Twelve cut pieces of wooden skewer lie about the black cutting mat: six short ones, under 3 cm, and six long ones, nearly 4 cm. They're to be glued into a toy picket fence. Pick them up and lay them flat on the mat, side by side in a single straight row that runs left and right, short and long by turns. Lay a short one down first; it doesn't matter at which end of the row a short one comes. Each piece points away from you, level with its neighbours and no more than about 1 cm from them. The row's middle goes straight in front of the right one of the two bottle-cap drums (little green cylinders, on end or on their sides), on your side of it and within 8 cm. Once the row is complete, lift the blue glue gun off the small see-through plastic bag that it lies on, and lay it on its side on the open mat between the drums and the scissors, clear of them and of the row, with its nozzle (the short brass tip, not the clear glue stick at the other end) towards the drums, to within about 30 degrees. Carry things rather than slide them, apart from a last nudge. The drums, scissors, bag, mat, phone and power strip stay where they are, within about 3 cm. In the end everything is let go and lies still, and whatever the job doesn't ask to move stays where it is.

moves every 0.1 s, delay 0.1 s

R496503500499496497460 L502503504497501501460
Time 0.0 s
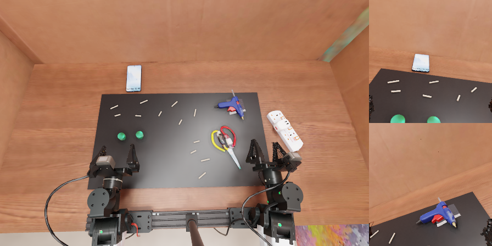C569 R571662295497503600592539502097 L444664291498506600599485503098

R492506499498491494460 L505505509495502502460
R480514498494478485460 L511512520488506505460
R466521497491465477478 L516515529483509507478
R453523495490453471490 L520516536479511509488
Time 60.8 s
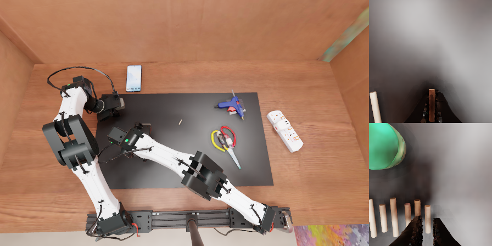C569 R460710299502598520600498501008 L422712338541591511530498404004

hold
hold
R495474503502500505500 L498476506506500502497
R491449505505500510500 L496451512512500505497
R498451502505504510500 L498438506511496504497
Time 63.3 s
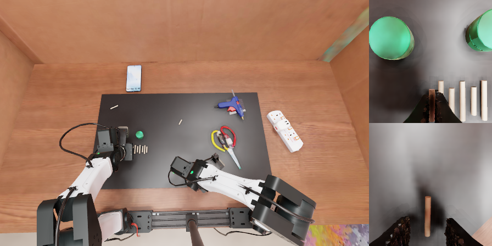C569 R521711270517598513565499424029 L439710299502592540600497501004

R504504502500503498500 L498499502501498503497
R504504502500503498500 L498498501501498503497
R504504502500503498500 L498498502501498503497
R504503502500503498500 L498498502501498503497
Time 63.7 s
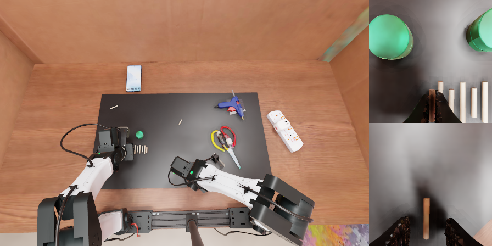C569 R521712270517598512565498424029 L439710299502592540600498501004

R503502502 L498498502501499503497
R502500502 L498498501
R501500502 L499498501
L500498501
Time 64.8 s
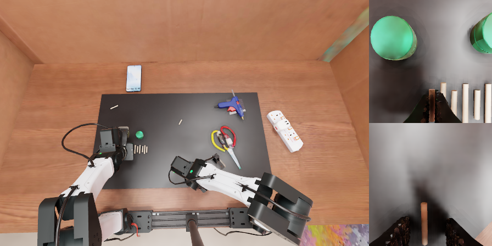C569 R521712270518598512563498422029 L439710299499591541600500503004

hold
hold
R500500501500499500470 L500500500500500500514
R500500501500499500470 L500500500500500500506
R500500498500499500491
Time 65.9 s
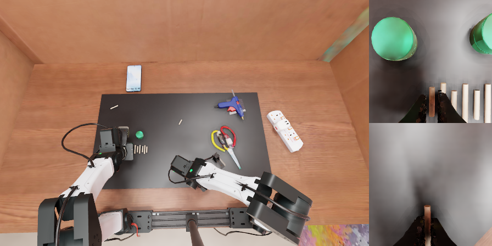C569 R521712271519597513562499422004 L439709300498591542600501503008

R478456511507496514497 L495448521514504501500
R475457512505492508497 L493454520505509501500
R456472521501481502497 L485469538499523501522
R437482530501471500497 L477474558499536501522
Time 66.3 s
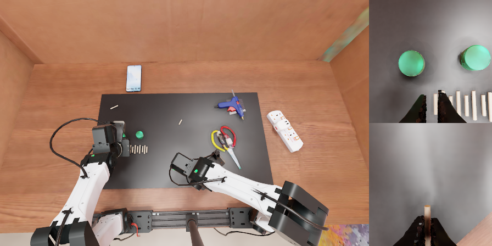C569 R514700275509598519567509426004 L436693306499586551600503497018

R426492534500463497497 L474488567497547501512
R425494533499459495497 L476495568497554501500
R422492533500456496497 L476499572500557501500
R420492534500455496497 L475502573503558500500
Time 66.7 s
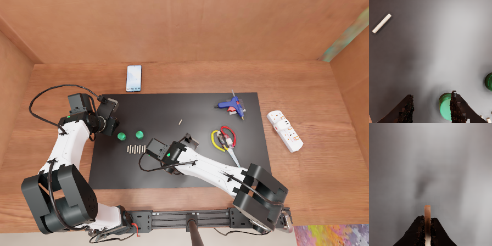C569 R490700288506598520589504454004 L425692327520592535589498455030

R428494529500458496497 L476514566504553500500
R436497525500462497497 L478526559506547500500
R454505516500471498497 L484534541506536499500
R465512510500478500497 L489538529505526499500
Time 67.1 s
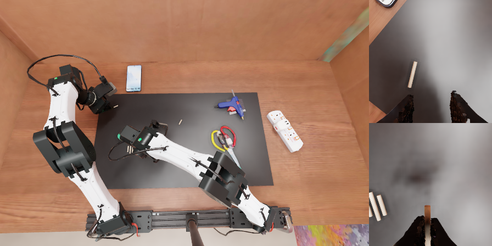C569 R470702298504598521599499489004 L417699346533592521559497419030

R477515502499486500497 L496533515504516498500
R481515498499491501497 L500528509503509498500
R483511496499495502497 L503523504502504497500
R481507497500497503497 L505522503501502496500
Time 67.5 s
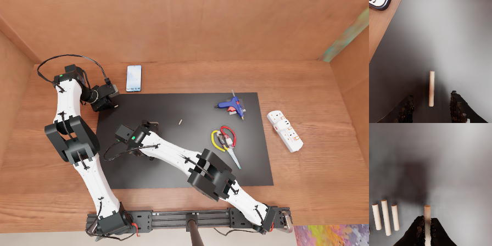C569 R467709299506598520600494499004 L415706350533592520548502412030

R482503498500498504497 L507523497498502495500
R483500498500498504497 L507521497498502495500
R486497498500498504497 L506519497498501495500
R487496498501498504497 L507518496497501495500
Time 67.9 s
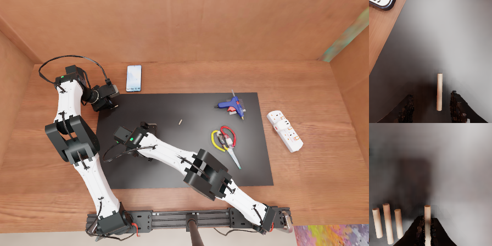C569 R466711299506598520600494499004 L415708350533592521548503412030

R487495498500498504497 L507517496497501495500
R488495497500498504497 L506516496497501495500
R489495497500499503497 L506516496497501495500
R489495497500499503497 L505513497498501496500
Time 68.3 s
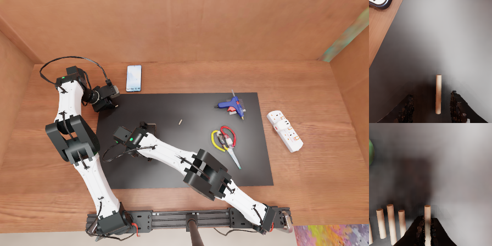C569 R465711299505598520600495500004 L416710350535592519547500412030

R491496497500499503497 L504506499499500497500
R495498498 L502500500
R498500499
hold
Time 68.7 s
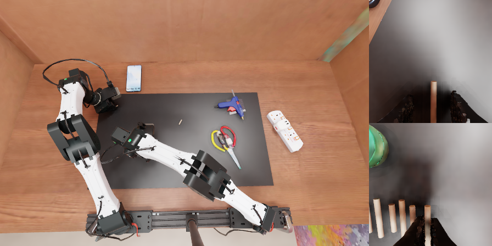C569 R463710299503598520600497501004 L417712350538591518547498412030

hold
hold
hold
hold
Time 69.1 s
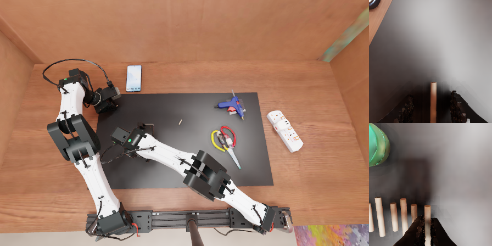C569 R463710298502598520600498501004 L417712350538591518547498412030

R500499501500500500514 L499500500500500500470
R500499501500500500506 L499500500500500500470
L499499501500500501490
hold
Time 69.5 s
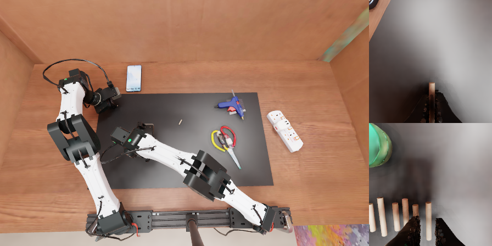C569 R462710299502598520600498501008 L417712349538591518547498412004

L498500501
L498500501
L498500501
R497477502502500505500 L496475506505500503497
R492452505505500509500 L495451511511500505497
R498455509506502508500 L497439503510495505497
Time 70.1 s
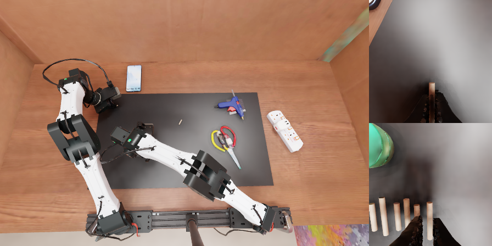C569 R462709299501598520600499501008 L417711350538591519547499412004

R505458514506505507500 L501428492509491504497
R523469526507511504522 L509437468506477502497
R540481537508517499522 L516455447502465500497
R556486547509522496511 L522475426496455497497
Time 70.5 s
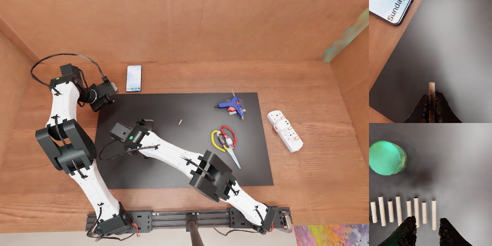C569 R465702303498597524600503495029 L419695343530590532560508420004

R560486551511524495500 L523484421495450495497
R560483550512525495500 L523492420495447495497
R559481550513525495500 L524496421495446495497
R554486544512523496500 L519508430496449496497
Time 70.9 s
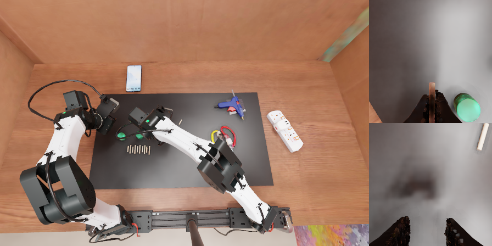C569 R482703319510595529596498472029 L428693317516590540590503457004

R550492539511520495500 L513520439497453497497
R538500527509515496500 L507530454497463497497
R528508519508511497500 L503534465497472498497
R520515510505508497500 L502528481499482500497
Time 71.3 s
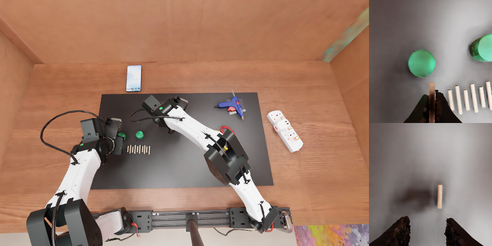C569 R493705330517592534590499456029 L433702302504591540600499493004

R517519506503505497500 L505522488500489501497
R514518504502504496500 L506517493500493502497
R515521501500503495500 L506517492499495501497
R515518501500503495500 L503514491498496501497
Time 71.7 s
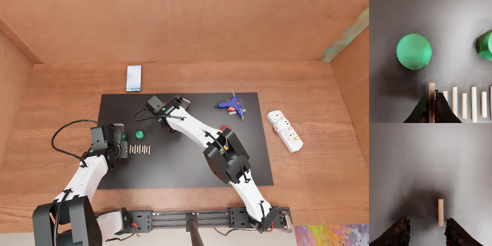C569 R494708332517592536589501455029 L436707301501591542600499500004

R514515500501503496500 L502510492499497501497
R513510499501502496500 L501507493
R513508499501502496500 L500505493
R513506499501502496500 L500504493
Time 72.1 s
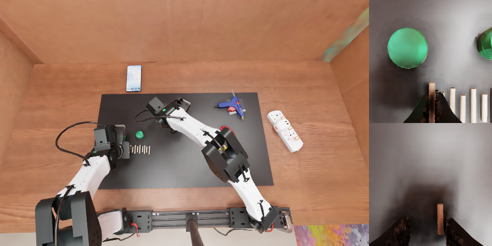C569 R494711332517592536589501455029 L436709301501591541600498502004

R513505499501502496500 L500504493
R513505499501502496500 L500504493
R512504500501502496500 L500504493
R510501500501502497500 L499502495
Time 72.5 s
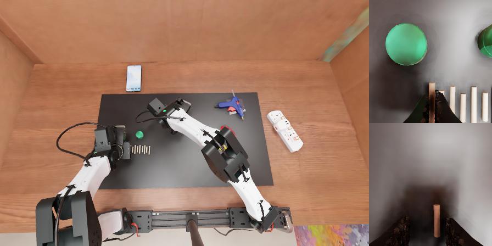C569 R495712332519591536589500454029 L436710299500592540600499502004

R508501500500502497500 L499499499
R507501499 L499497500
R505501499 L500497501
R503501499 L500497501
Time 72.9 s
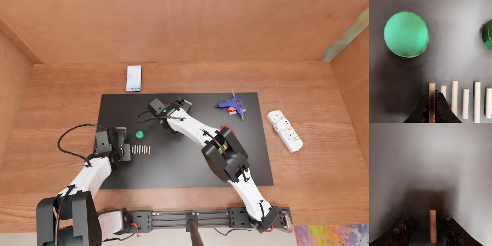C569 R496712333521590537588499453030 L436710298499592540600500503004

R502501499 L500497501
R502501499
R502501499
R501501499
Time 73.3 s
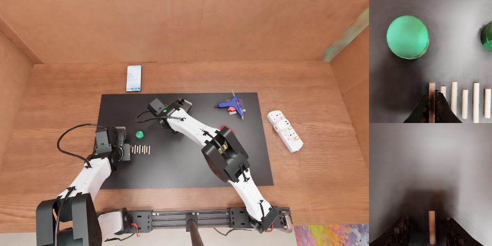C569 R496712333521590537588499453030 L436710299499591541600500503004

hold
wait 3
R500502499
R500502499
R500502499500500501470 L500501500500500500514
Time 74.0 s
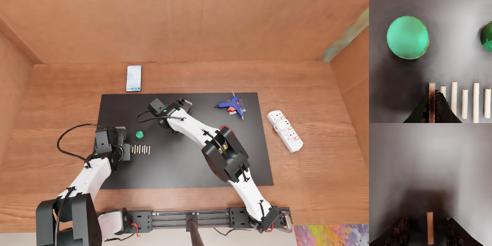C569 R497712332521590537588498453030 L436710299499591541600500503004

R500502499500500501470 L500501500500500500506
R500503499499500500492
R500502498
R499502499
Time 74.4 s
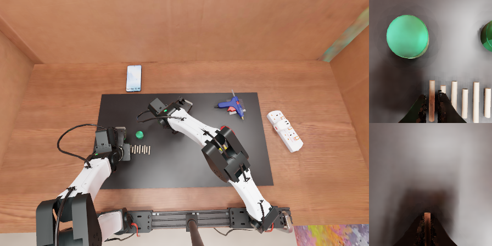C569 R497712333521590537588499453004 L436710299499591541600500503009

R499502499
R499502499
R495478503504500504497 L499479508508500502500
R491453507508500508497 L497457516516500503500
R486451500507497508497 L490452510514500502500
R478448495507494508497 L483461498505500501500
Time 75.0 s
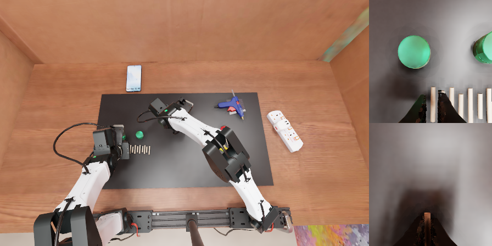C569 R498709332521591536588498452004 L436700302497585552600502503008

R462456475506485505497 L462478481496501500522
R449467455504477503497 L444482475496502499522
R437474438502470501497 L441486474497505499512
R433473436502469501497 L449487477498509499500
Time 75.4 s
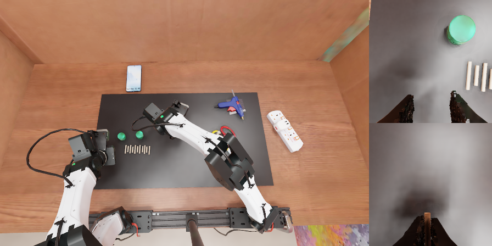C569 R486706316515591538596496472004 L417697288495591541599501511030

R439473446502472503497 L465489488499510500500
R446474452502475503497 L477492494500510500500
R459482467503481504497 L489493501502509499500
R467490478503486505497 L494493504502506499500
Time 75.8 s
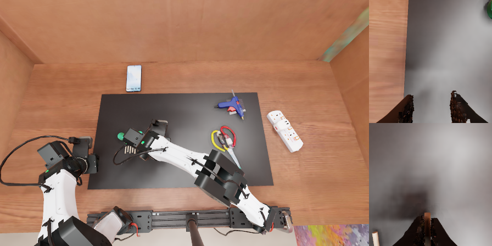C569 R474706302509592539600493493004 L410696283497592539600501506030

R474496489503491505497 L497493506502504499500
R476501495503494505497 L498493507502503499500
R477503497503496505497 L498494506502502498500
R478507496503496503497 L498494506502501498500
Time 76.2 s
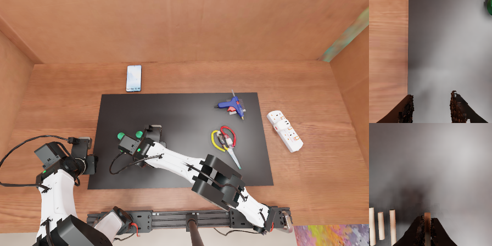C569 R471709300506592539600495498004 L409696284498592539600501503030

R479503496503496503497 L498496505
R479497497503496504497 L499498503
R479491500504497505497
R479491500504497506497
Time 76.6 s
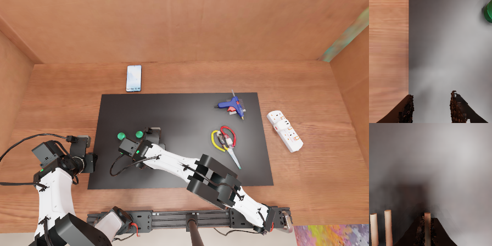C569 R471712299507592539600493499004 L409695285499591541600500502030

R479491500504497506497
R479491499503497505497
R482491498503497504497
R483491499503497504497
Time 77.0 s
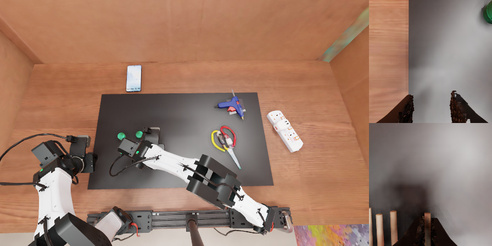C569 R469712299505592540600495500004 L409695285499591541600500502030

R488491501502498503497
R493492503
R497494503
R500498501
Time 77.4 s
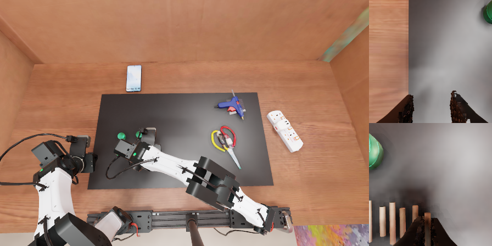C569 R465710299501591541600498501004 L409695285499591541600500502030

hold
hold
hold
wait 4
R501500501501500500514
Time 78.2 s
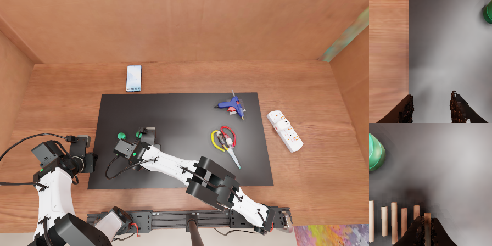C569 R465710299501591541600498501004 L409695285499591541600500502030

R501500501501500500506
hold
hold
hold
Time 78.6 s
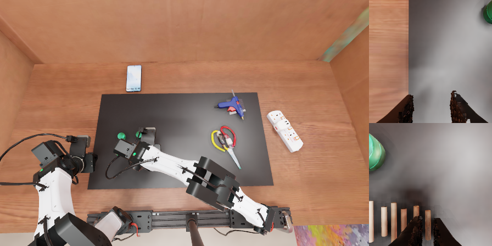C569 R465710299501591542600498501008 L409695285499591541600500502030

hold
hold
R497476502502500505500
R492452504504500510500
R500442508504496509500
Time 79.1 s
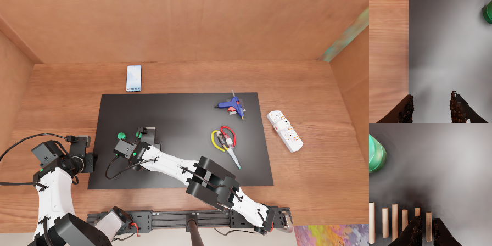C569 R465708300500590543600499501008 L409695285499591541600500502030

R509438512503492507500
R533458523501480501540
R554480533498471495540
R569493539497461491523
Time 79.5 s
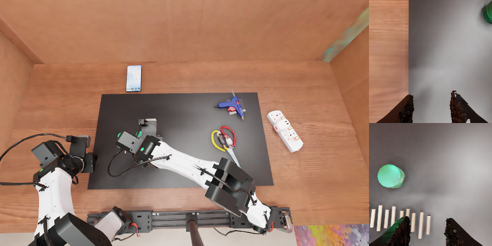C569 R476694310490589545598502517049 L409695285499591541600500502030

R569495537496455490500
R565493533496449490500
R561491532497446492500
R558491532498445494500
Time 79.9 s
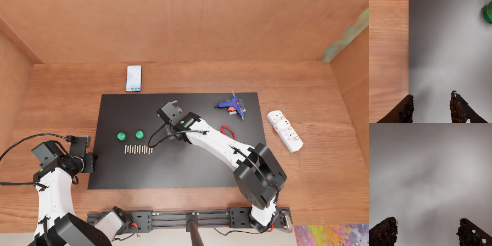C569 R502695326486592535584492553052 L409695285499591541600500502030

R557491532498444494500
R556490531498444495500
R551487539500444497500
R552493542500444497500
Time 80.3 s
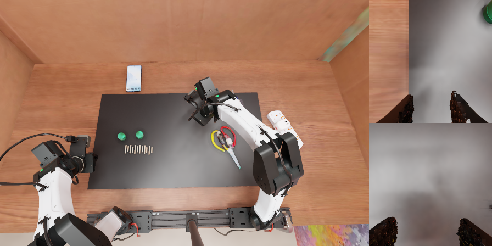C569 R526693339482596521551491586052 L409695285499591541600500502030

R553497542500444497500
R546497539501448499500
R539496536502453500500
R524498527503463502500
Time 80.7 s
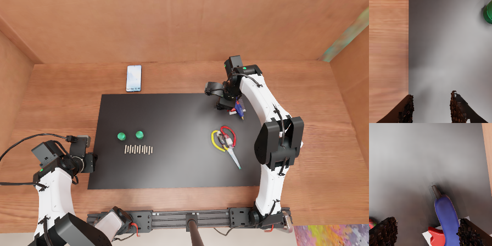C569 R546693351482598508508493599052 L409695285499591541600500502030

R513502520504473503500
R501501509502483505500
R495499503501490505500
R493498500500494506500
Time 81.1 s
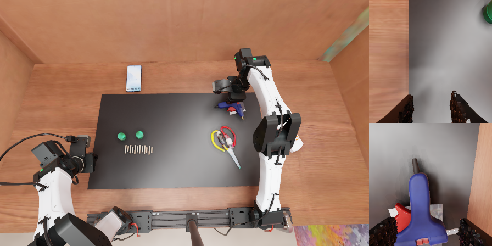C569 R549694355482598507491491599052 L409695285499591541600500503030

R493497500499497506500
R492498499499498506500
R492498500499499506500
R494500499499500505500
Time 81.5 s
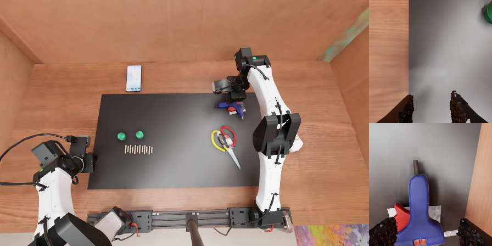C569 R548694355480598507488491599052 L409695285499591541600500503030

R496500500499500504500
hold
hold
hold
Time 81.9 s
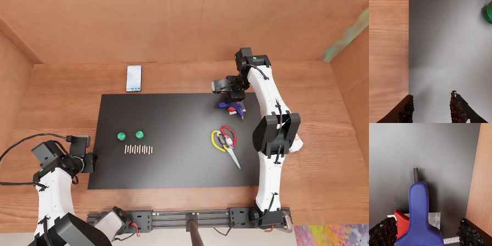C569 R547694355476597506489491599052 L409695285499591541600500503030

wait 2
R498509498498500499500
R494518496495499498500
R492524494494499498500
R493525494494499498500
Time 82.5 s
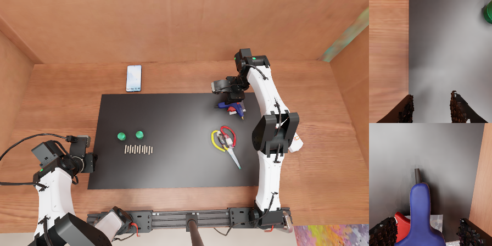C569 R547698354477597502489495599052 L409695285499591541600500503030

R493525495495499498500
R494528496495499498500
R495527497496499498500
R496523498497499498500
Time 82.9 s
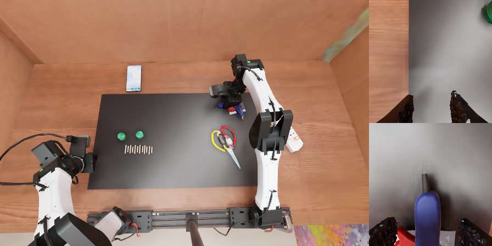C569 R546706352477597495488502599052 L409695285499591541600500503030

R496515500
R496512500
R496509500
R496508498
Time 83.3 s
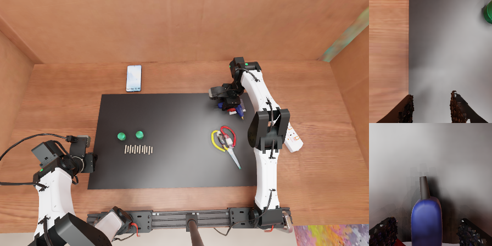C569 R546708353477597496488501599052 L409695285499591541600500503030

R496508496
R496508496
R496507497
R496507497
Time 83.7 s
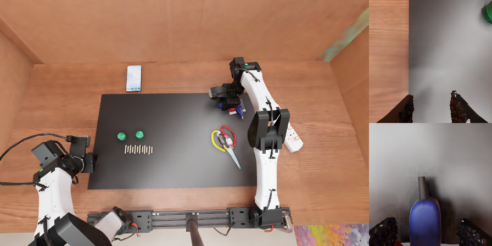C569 R546709353477597496487501599052 L409695285499591541600500503030

R497507496
R500506496
R502504497
R503501499
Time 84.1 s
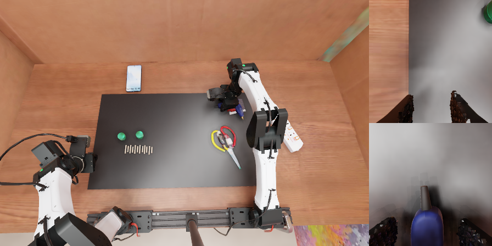C569 R545711352478597494486503599052 L409695285499591541600500503030

hold
hold
hold
hold
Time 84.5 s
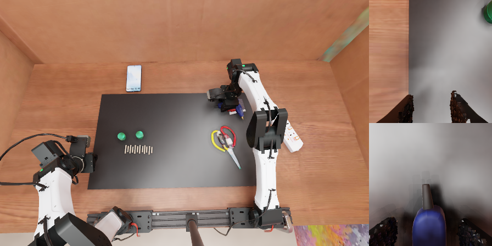C569 R545711352479598494487503599052 L409695285499591541600500503030

R500499501500501500460
R500499501500501500460
R500499501500500500469
R500499501500500500474
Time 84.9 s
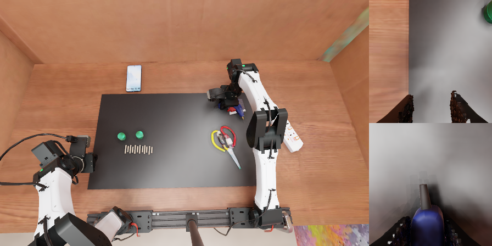C569 R545711352479598494487503599027 L409695285499591541600500503030

R500499501501500500474
R500499501501500500474
R500475506506500501490
R499451511512500501490
R496442508511504501490
R492435504511509501490
